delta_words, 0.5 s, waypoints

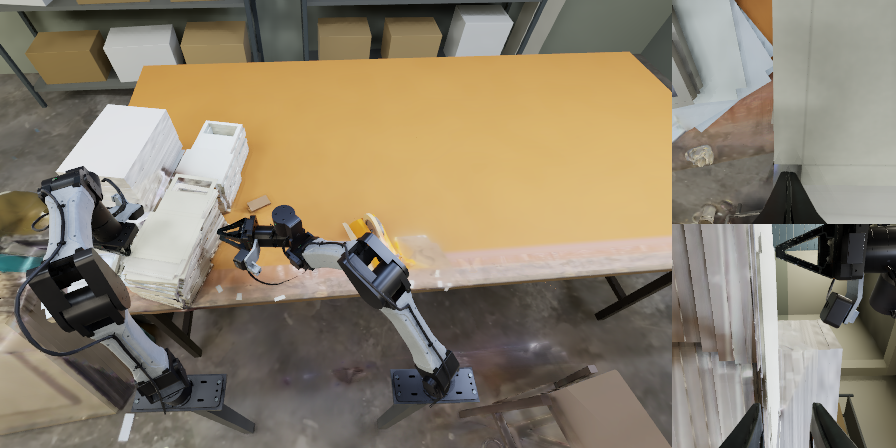R -273 780 499, -100 3 3, -2 -100 2, 25. L -509 780 446, -1 100 0, 99 1 -12, 0. Camera 947, 2 82 57, 100 -3 0

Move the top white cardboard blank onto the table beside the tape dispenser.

R right 0 close 1 L right 1 down 10 away 1 tipnear 1 cw 1
